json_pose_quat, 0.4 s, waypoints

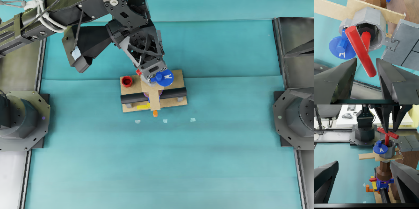R 1 -230 403, 0 99 -14, 100 0 -1, 60. L 75 24 320, 0 -17 -99, 91 40 -7, 21. Camera -158 -3 784, 26 2 -96, 0 -100 -2
{"right": {"position": [0.001, -0.230, 0.403], "rotation": [0.465, -0.536, -0.531, -0.463], "gripper": 0.060}, "left": {"position": [0.075, 0.024, 0.320], "rotation": [0.047, 0.544, 0.835, -0.071], "gripper": 0.021}}

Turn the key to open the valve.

{"left": {"position": [0.075, 0.026, 0.332], "rotation": [0.041, 0.457, 0.886, -0.072], "gripper": 0.022}}
